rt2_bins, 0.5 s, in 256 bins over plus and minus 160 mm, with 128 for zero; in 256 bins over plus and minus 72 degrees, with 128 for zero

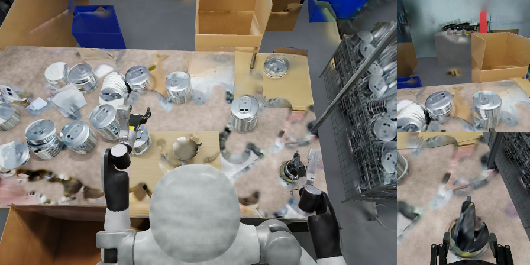R 316 -462 151, 68 -22 -70, -32 -95 0, 62. L 563 223 312, 94 -16 -29, -17 -98 -1, 69. Camera -34 -21 1328, 42 0 -91, -5 -100 -2

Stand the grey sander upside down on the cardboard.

0 154 121 112 130 135 127 23 128 128 128 128 128 128 0
